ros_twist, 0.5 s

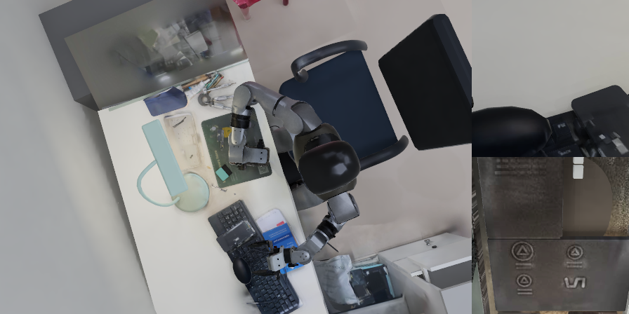R 183 -120 36, -14 6 -99, 47 88 -1, 71. L 300 211 129, 93 -24 -27, -24 -97 4, 82. Camera 242 -58 1486, -2 -5 -100, -92 40 0

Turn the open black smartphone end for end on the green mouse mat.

right_twist: {linear: {x: 0.001, y: 0.006, z: -0.001}, angular: {x: 0.00, y: 0.00, z: 1.44}}
right_gripper: {position: 0.055}
left_twist: {linear: {x: 0.000, y: 0.000, z: 0.000}, angular: {x: 0.00, y: 0.00, z: 0.00}}
left_gripper: {position: 0.082}
